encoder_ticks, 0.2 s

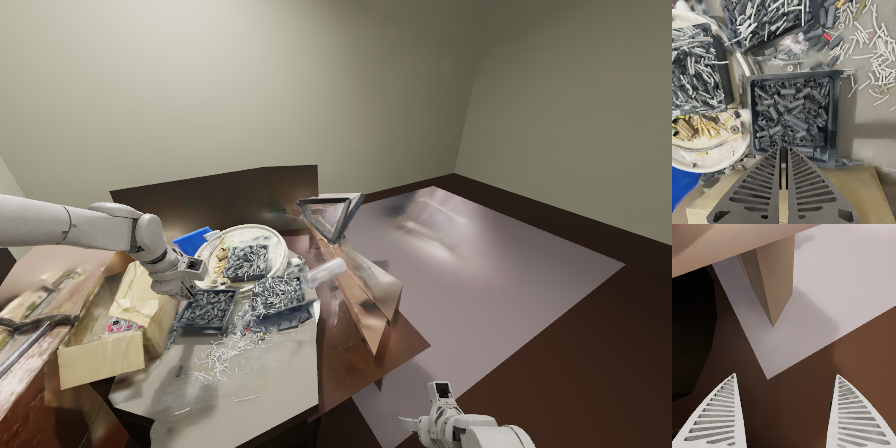R joints -67 0 -1 -101 1 -55 0, 432 -216 -152, 50 2 -87, 1 -100 -2, 119. L joints -52 57 137 -75 -21 12 -34, 648 470 107, 38 9 -92, -92 1 -38, 7. Base. Camera 40 23 698, 87 1 -49, 1 -100 0
1289,2050,2041,897,2057,1427,2048,119,1456,2692,3608,1198,1812,2187,1656,7,0,0,2048

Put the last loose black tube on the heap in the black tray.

1289,2050,2041,897,2057,1427,2048,119,1470,2687,3606,1208,1809,2185,1666,6,0,0,2048
